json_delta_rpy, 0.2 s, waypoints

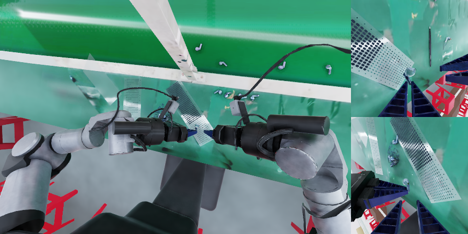R 296 -72 122, -6 72 -70, 9 -69 -72, 26. L 278 -20 88, 13 -67 -73, -3 -74 67, 8. Camera 365 -74 686, -8 23 -97, 21 -95 -24

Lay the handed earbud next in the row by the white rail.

{"right": {"position": {"x": -1.9, "y": 1.3, "z": 1.1}, "rotation": {"roll": -0.4, "pitch": 0.4, "yaw": 0.6}}, "left": {"position": {"x": -0.6, "y": -9.0, "z": 0.8}, "rotation": {"roll": -1.5, "pitch": -1.6, "yaw": -4.0}, "grip": 0.00}}
